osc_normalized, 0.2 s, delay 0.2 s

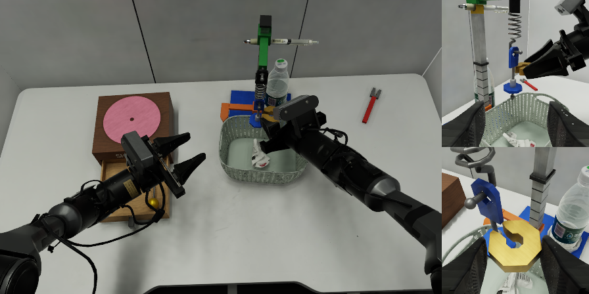R 447 -96 206, 77 43 -47, 48 -88 -1, 40. L 370 75 229, 55 -83 -4, -84 -55 1, 48. Camera 11 6 880, 48 2 -88, -2 -100 -3

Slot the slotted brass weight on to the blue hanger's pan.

[0.007, 0.027, -0.001, 0.000, 0.000, 0.000, 0.41, 0.000, 0.000, 0.000, 0.000, 0.000, 0.000, 0.04]
